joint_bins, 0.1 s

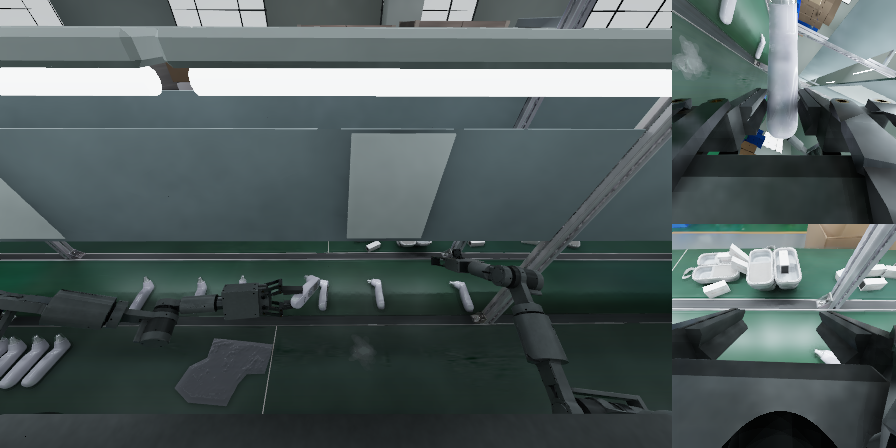R joints 106 -84 -64 -81 12 52 -8, 739 -459 188, 74 -1 -67, -2 -100 -1, 74. L joints 57 45 -5 -94 -39 -32 -117, 475 111 328, 15 -98 -11, 40 -4 92, 33. Torso joints 117. Base. Camera 102 1 936, 76 0 -65, 0 -100 0

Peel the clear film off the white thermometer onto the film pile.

127 127 127 128 133 128 129 255 128 128 128 128 128 128 128 0 128 128 128 128
